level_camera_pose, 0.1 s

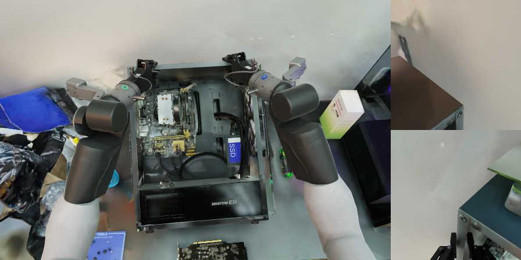R 86 534 521, -46 39 79, 5 91 -42, 14. L -110 531 501, 29 38 88, -3 -91 41, 12. Camera 878, 0 86 50, 100 0 0
R521633380454539579505591458014 L473633375529538588497409541012

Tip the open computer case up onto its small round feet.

R522628378454533582503593464000 L473630374530534589498407537000
